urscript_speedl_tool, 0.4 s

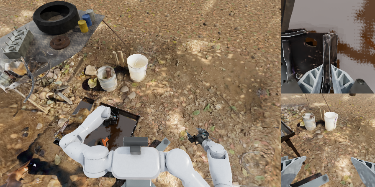R 385 1090 332, -27 60 75, 94 -1 35, 82. L -289 1282 477, 1 100 8, -5 8 -100, 14. Camera 1336, 0 86 52, 100 0 0

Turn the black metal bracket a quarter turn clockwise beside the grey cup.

speedl(in_tool([0.000, 0.000, 0.000, 0.00, 0.00, 0.00]), a=5) # right
rq_move(2) # right
speedl(in_tool([-0.089, 0.089, -0.014, 0.00, 0.07, 0.70]), a=5) # left
rq_move(255) # left
